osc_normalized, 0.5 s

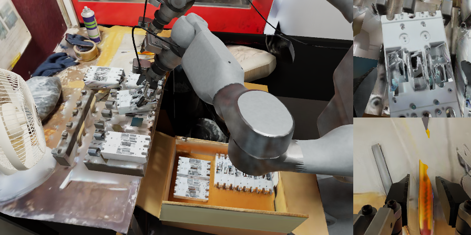R 727 -427 270, 52 5 -85, 10 -100 0, 31. L 661 -90 346, 53 6 -85, 23 -97 8, 87. Camera 457 451 990, 8 -58 -81, -99 -13 0

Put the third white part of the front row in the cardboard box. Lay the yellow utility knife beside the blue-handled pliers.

[0.015, -0.008, -0.065, 0.000, 0.000, 0.000, 0.40, 0.018, 0.007, -0.089, 0.000, 0.000, 0.000, -0.75]
